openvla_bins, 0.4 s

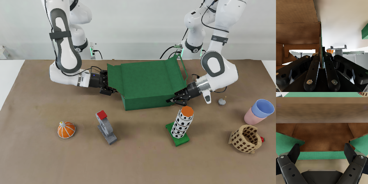R -102 -42 1006, 91 14 38, 11 81 -57, 87. L 159 43 969, -84 39 37, 12 81 -58, 4. Camera 878, 2 -58 -81

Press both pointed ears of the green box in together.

128 128 128 128 128 128 253 128 128 128 128 128 128 0
